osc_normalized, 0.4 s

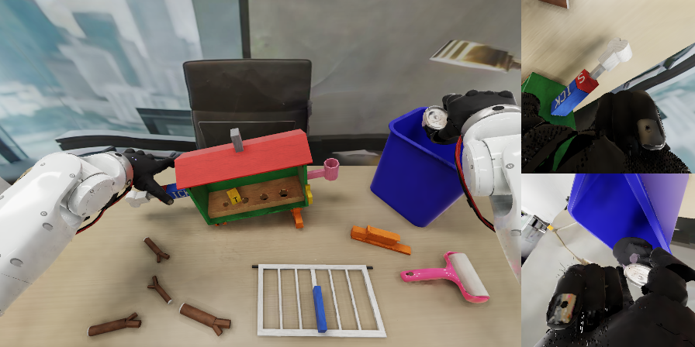R 605 -411 302, 50 -10 -86, -70 54 -47, 54, tips -40 -113 209, -28 -179 203, -21 -125 110, -6 -125 109, 8 -117 98. L 580 273 126, 3 -16 -99, 99 12 1, 94, tips -72 79 200, -53 216 201, -19 123 108, -9 124 94, 8 116 92. Camera 166 -8 612, 69 1 -72, 1 -100 0

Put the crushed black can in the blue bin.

[0.160, -0.337, -0.046, -0.024, -0.044, 0.023, 0.77, 0.000, 0.000, 0.000, 0.000, 0.000, 0.000, 0.000, 0.000, 0.000, 0.000, 0.000, 0.000, 0.000, 0.000, 0.000, 0.000, 0.000, 0.000, 0.000, 0.000, 0.000, -1.00, 0.000, 0.000, 0.000, 0.000, 0.000, 0.000, 0.000, 0.000, 0.000, 0.000, 0.000, 0.000, 0.000, 0.000, 0.000]
